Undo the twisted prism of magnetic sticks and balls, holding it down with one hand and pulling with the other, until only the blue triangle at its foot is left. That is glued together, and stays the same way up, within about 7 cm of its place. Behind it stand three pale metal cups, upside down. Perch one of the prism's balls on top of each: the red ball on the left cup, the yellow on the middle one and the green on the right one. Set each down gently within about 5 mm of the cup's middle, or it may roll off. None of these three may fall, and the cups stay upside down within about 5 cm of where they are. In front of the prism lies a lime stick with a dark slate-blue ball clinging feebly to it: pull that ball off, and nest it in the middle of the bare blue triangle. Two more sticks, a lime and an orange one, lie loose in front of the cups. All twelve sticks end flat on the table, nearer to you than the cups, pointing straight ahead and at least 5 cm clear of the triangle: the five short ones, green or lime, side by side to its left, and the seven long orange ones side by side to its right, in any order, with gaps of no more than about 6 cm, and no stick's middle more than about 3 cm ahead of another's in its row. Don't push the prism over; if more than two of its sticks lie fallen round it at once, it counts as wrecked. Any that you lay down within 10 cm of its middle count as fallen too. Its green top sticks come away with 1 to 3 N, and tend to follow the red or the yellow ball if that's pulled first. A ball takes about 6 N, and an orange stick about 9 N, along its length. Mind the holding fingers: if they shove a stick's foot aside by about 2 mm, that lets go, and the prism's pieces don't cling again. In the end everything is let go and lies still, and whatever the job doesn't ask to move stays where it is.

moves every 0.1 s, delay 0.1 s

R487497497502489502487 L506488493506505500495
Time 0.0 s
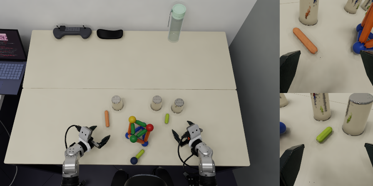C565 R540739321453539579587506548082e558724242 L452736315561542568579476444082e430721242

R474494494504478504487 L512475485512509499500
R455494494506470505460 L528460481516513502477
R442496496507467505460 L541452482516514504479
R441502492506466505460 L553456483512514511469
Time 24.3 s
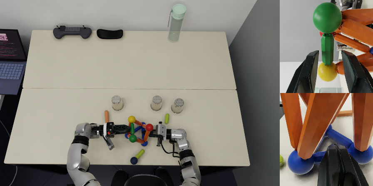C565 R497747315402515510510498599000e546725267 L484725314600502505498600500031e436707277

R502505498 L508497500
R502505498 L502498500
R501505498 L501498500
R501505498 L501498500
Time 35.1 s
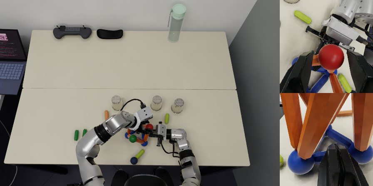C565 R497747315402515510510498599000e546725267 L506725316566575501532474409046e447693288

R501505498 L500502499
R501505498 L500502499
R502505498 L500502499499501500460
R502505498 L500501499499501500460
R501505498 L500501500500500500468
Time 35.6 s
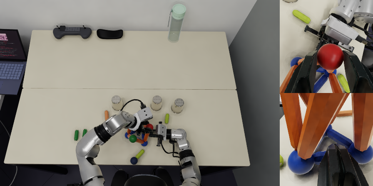C565 R497747315402515510510498599000e546725267 L506725315567574500531473409033e447693288

R501505498 L499500500500500500468
R501505498 L499500500500500500468
R501504498 L499500500508502501490
R501504498 L499501501517503502490
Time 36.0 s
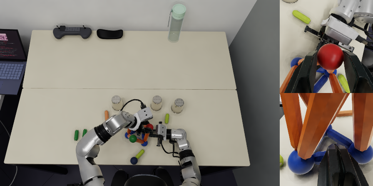C565 R497747315402515510510498599000e546725267 L506725315567574500530473409033e447693288

R501504498 L499501501525505503490
R501504498 L499502501527506504490
R501504498 L498502502527506505490
R501504498 L498503502526506505490
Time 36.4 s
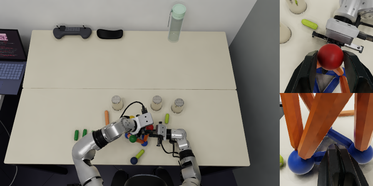C565 R497747315402515510510498599000e546725267 L506725316567573517525500403033e443695285

R501504498 L498503501525505504490
R501504498 L498502501524505504490
R501504498 L499498501515503503490
R501504498 L500495500507501502490
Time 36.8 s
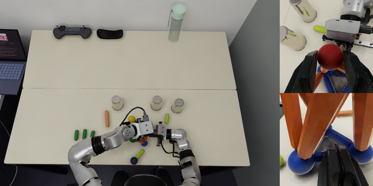C565 R497747315402515510510498599000e546725267 L506725316566567533518528406033e439697283

R501504498 L502486500
R502504498 L505476500
R501504498 L506478500
R501504498 L503488500
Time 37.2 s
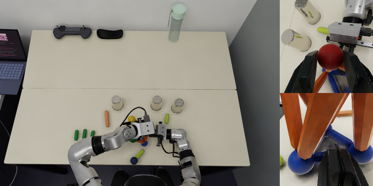C565 R497747315402515510510498599000e546725267 L506722316565568535517532407033e440695284

R501504498 L501496500
R501504498 L501496501
R501504498 L501496501
R501504498 L501496501
R501504498 L501496500
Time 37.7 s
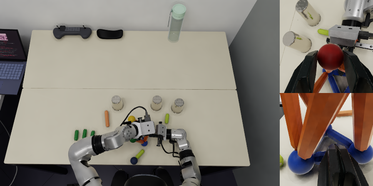C565 R497747315402515510510498599000e546725267 L507720316565568535517532407033e440694284

R502504498 L501497500
R501504498
R501504498
R501504498
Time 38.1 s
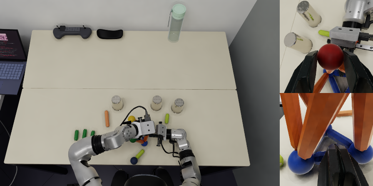C565 R497747315402515510510498599000e546725266 L507719316565567535517532407033e440694284

R501500498 L489494510498495495490
R501495498 L477488519497490490490
R509490497 L465488535495486486490
R517485497 L461491545495486485490
R528478497500501499500 L454497549496487486490
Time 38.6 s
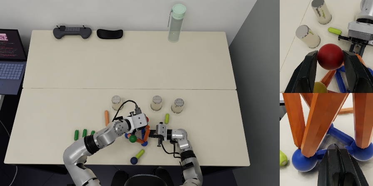C565 R498747314402519510510500599000e548725265 L499716324568562540531525408033e436694281

R534475496500502498500 L447502547497487487490
R533462489499504492521 L440508539497488488490
R527450483498506487521 L437512532498488488490
R501443476497508482540 L438515524498488489490
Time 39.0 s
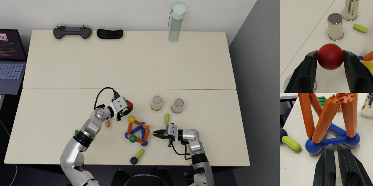C565 R511739311405528513514501599013e558721261 L482718340570553547549513414033e433696278

R477444473496509480531 L440517520498488489490
R459456472495509480519 L455517516498489490490
R456470474494510479500 L470518514498490490490
R464491480492509481500 L485513507498494494490
